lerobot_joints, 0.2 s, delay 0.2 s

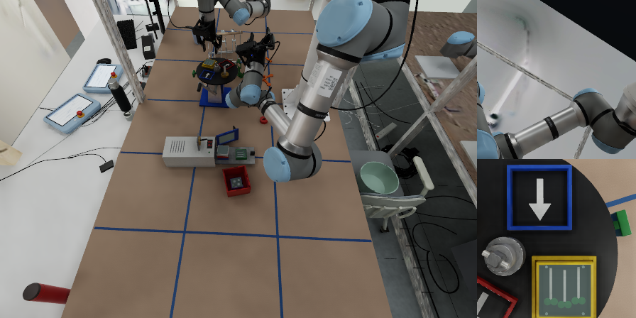R joints 48 -38 94 -113 121 -21, 557 -117 263, -1 0 -100, 95 -30 -1, 67. L joints -35 -116 -100 -216 -110 -63, 308 95 494, -12 -94 31, -86 26 45, 72. Camera 377 1107 1048, 1 -55 -83, -100 -3 1
{"right_j1.pos": 48.2, "right_j2.pos": -37.7, "right_j3.pos": 93.9, "right_j4.pos": -113.4, "right_j5.pos": 121.2, "right_j6.pos": -21.0, "right_grip.pos": 76, "left_j1.pos": -35.4, "left_j2.pos": -116.4, "left_j3.pos": -100.2, "left_j4.pos": -216.0, "left_j5.pos": -110.1, "left_j6.pos": -62.6, "left_grip.pos": 82}

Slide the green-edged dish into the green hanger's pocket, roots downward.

{"right_j1.pos": 49.9, "right_j2.pos": -39.3, "right_j3.pos": 97.8, "right_j4.pos": -116.7, "right_j5.pos": 122.0, "right_j6.pos": -22.5, "right_grip.pos": 76, "left_j1.pos": -35.4, "left_j2.pos": -116.4, "left_j3.pos": -100.2, "left_j4.pos": -216.0, "left_j5.pos": -110.1, "left_j6.pos": -62.6, "left_grip.pos": 82}
